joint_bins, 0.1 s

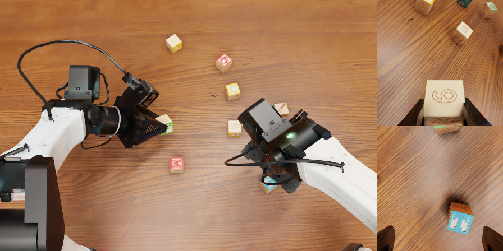R joints 34 83 52 -53 8 76, 228 -125 90, 18 -5 -98, -66 -75 -9, 72. L joints -1 98 51 -28 50 38, 317 114 97, 16 -78 -61, -77 -48 41, 30. Camera 12 33 907, 35 2 -94, -1 -100 -2

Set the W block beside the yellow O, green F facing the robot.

122 129 129 125 121 128 186 125 133 130 133 132 138 41
